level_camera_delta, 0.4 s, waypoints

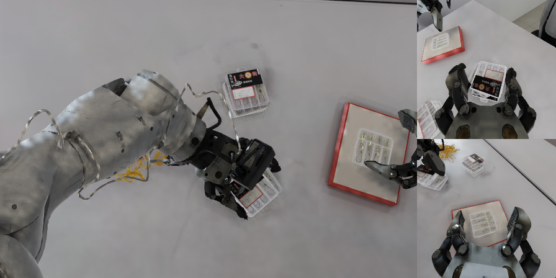R 418 802 239, -71 42 57, 56 -16 81, 101. L 203 834 148, 81 42 -42, -52 16 -84, 82. Camera 883, 14 95 27, 99 -14 0

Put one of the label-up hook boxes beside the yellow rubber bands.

R500500500500500500502 L500487499500500500478
